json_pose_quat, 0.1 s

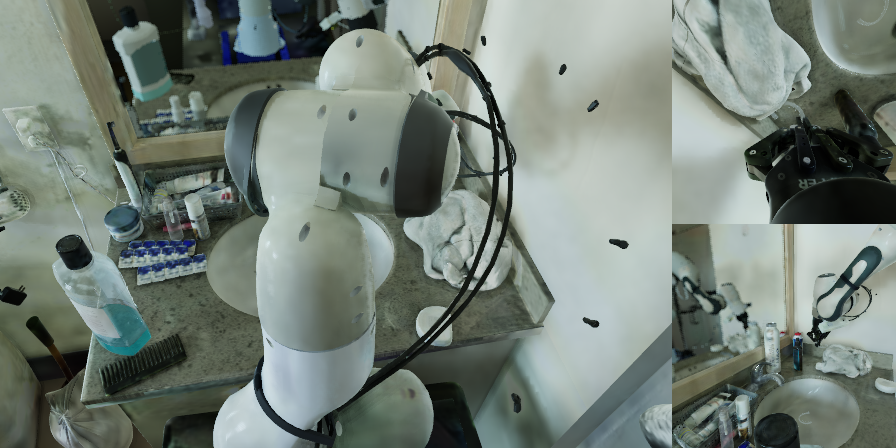R 566 -294 130, 20 -30 -93, 56 82 -14, 7. Camera -218 20 867, 67 -10 -74, -15 -99 0
{"arm": {"position": [0.566, -0.294, 0.130], "rotation": [0.141, 0.280, 0.943, -0.115], "gripper": 0.007}}

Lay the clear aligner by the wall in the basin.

{"arm": {"position": [0.548, -0.263, 0.132], "rotation": [0.152, 0.235, 0.953, -0.115], "gripper": 0.000}}
